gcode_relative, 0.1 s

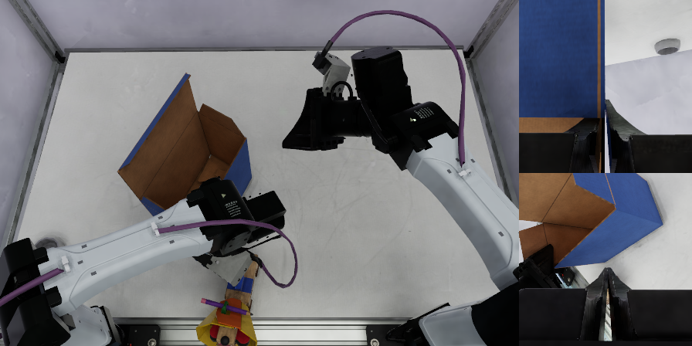R 325 -47 257, 33 78 -54, 44 -63 -64, 0. L 196 161 184, 27 42 -87, -84 54 0, 3. Camera -25 -3 869, 42 1 -91, 0 -100 -1

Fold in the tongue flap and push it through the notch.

T1 G91 G1 X4.3 Y-8.3 Z-8.3 A0.9 B1.4 C-1.4 S0.0
T2 G91 G1 X4.0 Y3.7 Z2.4 A-1.1 B0.4 C0.8 S0.0
